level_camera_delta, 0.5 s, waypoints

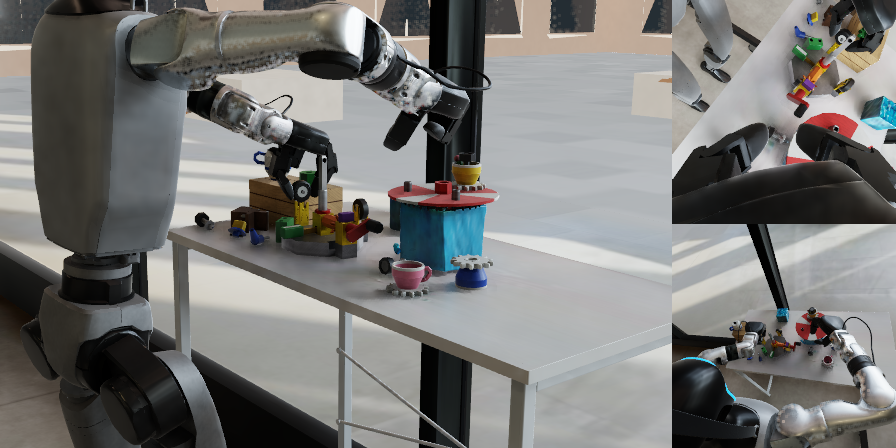R 84 177 1269, -46 76 45, 36 -30 88, 23, tips -25 64 124, -24 93 117, -53 38 50. L -53 297 1509, -1 100 -2, 86 2 50, 33, tips 22 62 122, 25 101 125, 50 39 48. Camera 372, 0 22 97, 100 -1 0

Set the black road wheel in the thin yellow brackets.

R500500500500500500506t500501500i500499500m500500500 L502495506503499499467i500500500
